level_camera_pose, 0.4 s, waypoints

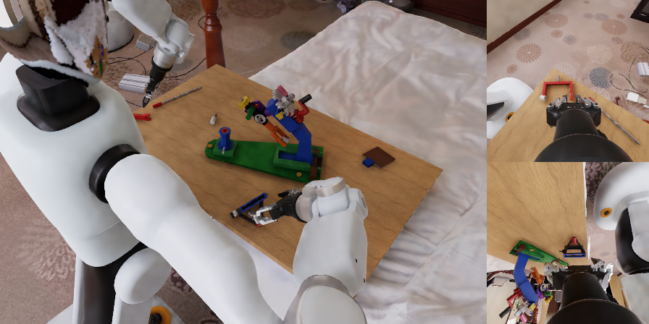R 55 802 665, -46 66 59, -79 0 -61, 100. L -342 828 1145, -45 89 5, 11 0 99, 25. Camera 1003, 0 70 72, 100 0 0
R514700416454566559421500439100 L414707536455589505511500599025

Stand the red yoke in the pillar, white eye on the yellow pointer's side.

R514700416454566559421500439101 L405723538453588505510500600024
